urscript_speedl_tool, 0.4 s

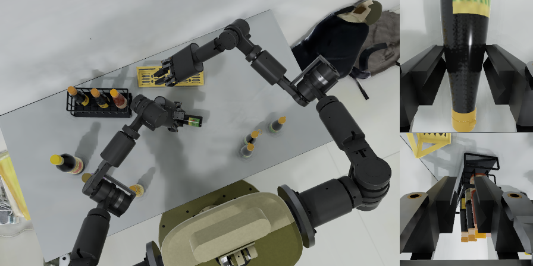R -139 1326 443, -67 73 -10, 18 2 -98, 15. L -69 1456 324, 32 94 8, -14 13 -98, 36. Camera 1503, 0 98 18, 100 0 0

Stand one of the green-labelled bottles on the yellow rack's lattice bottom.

speedl(in_tool([0.000, 0.000, 0.000, 0.00, 0.00, 0.00]), a=5) # right
rq_move(200) # right
speedl(in_tool([0.019, -0.008, -0.056, 0.00, 0.00, 0.00]), a=5) # left
rq_move(255) # left
